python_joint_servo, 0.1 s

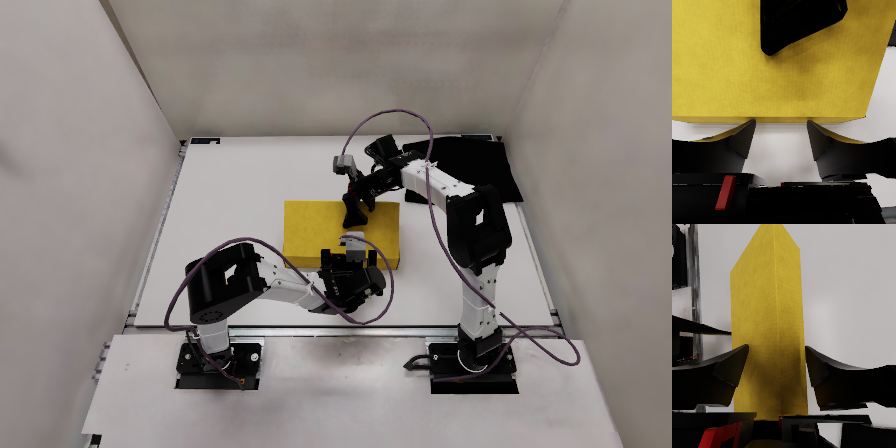R joints 25 117 92 -39 -48 -41, 364 -9 125, -4 80 -60, 98 -9 -20, 85. L joints -72 104 51 2 -59 -49, 240 -10 66, 92 -4 -39, -3 -100 2, 86. Camera -209 2 946, 54 2 -84, 1 -100 -2
right.servo_j([0.443, 2.036, 1.610, -0.675, -0.844, -0.716])
right.gripper.move(0.085)
left.servo_j([-1.249, 1.820, 0.886, 0.027, -1.036, -0.848])
left.gripper.move(0.086)

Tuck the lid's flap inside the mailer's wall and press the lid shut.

right.servo_j([0.442, 2.047, 1.613, -0.707, -0.854, -0.711])
right.gripper.move(0.083)
left.servo_j([-1.223, 1.829, 0.913, 0.028, -1.063, -0.855])
